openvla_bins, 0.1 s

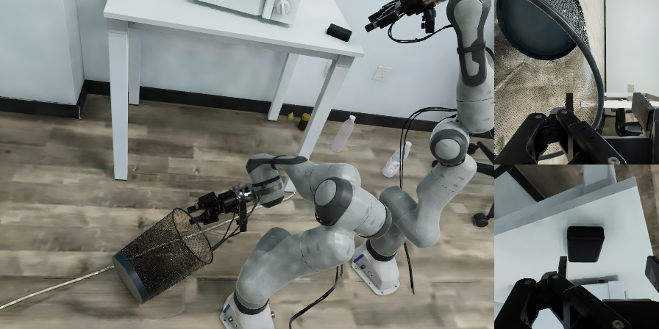R 388 -450 1210, -74 27 62, -36 61 -70, 79. L -193 176 1290, -90 32 -30, 0 -69 -72, 62. Camera 1301, 22 -68 -70

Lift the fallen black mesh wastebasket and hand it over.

128 128 128 128 128 128 228 126 128 127 128 128 128 181
